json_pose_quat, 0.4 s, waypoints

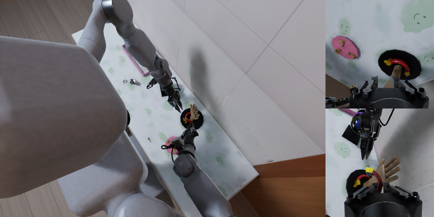R 404 -18 157, 64 54 -55, 74 -23 63, 9. L 418 93 113, 9 -70 -71, 82 46 -35, 29. Camera 107 -174 1105, 21 31 -93, 83 -56 0
{"right": {"position": [0.404, -0.018, 0.157], "rotation": [0.037, 0.627, 0.620, 0.471], "gripper": 0.009}, "left": {"position": [0.418, 0.093, 0.113], "rotation": [0.212, 0.414, 0.827, -0.315], "gripper": 0.029}}

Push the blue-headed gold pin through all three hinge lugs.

{"right": {"position": [0.422, -0.058, 0.126], "rotation": [0.030, 0.777, 0.446, 0.443], "gripper": 0.000}, "left": {"position": [0.423, 0.073, 0.066], "rotation": [0.240, 0.422, 0.815, -0.316], "gripper": 0.030}}
